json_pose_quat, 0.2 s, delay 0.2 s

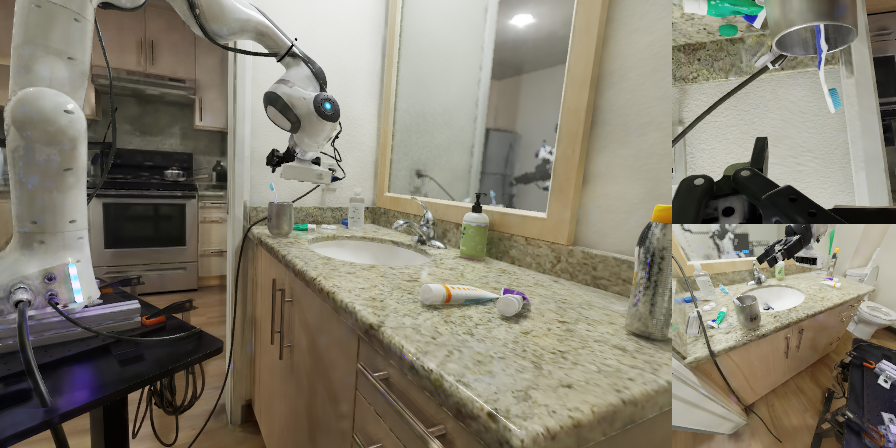R 573 -51 209, 45 77 -45, -83 55 11, 88. Camera -214 -825 214, 80 59 -14, 60 -80 5
{"arm": {"position": [0.573, -0.051, 0.209], "rotation": [0.440, -0.379, 0.762, 0.288], "gripper": 0.088}}

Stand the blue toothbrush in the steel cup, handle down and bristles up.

{"arm": {"position": [0.571, -0.052, 0.209], "rotation": [0.428, -0.379, 0.767, 0.291]}}
